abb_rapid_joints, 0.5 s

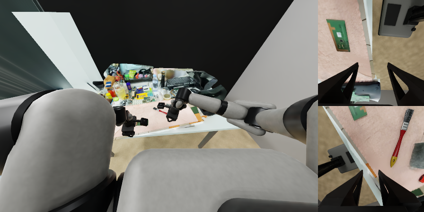R joints -39 31 -59 -115 17 79 -29, 435 -18 83, 7 19 -98, 94 -34 0, 39. L joints -29 79 -58 -140 -14 53 -55, 349 233 69, 0 0 -100, -100 -8 0, 72. Torso joints 609. Base. Camera 63 61 591, 70 0 -72, 0 -100 0
T_ROB_R: MoveAbsJ [-39.2,30.5,-59.0,-114.7,17.1,79.3,-28.7], vmax, fine, tool0;
T_ROB_R: g_MoveTo 39.3;
T_ROB_L: MoveAbsJ [-28.6,79.2,-58.2,-139.5,-14.5,52.6,-55.0], vmax, fine, tool0;
T_ROB_L: g_MoveTo 72.2;
Set_torso [609.3];
Set_base [0.0,0.0,0.0];

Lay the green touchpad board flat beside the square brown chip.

T_ROB_L: g_MoveTo 73.9;
Set_base [24.7,-4.3,-0.4];
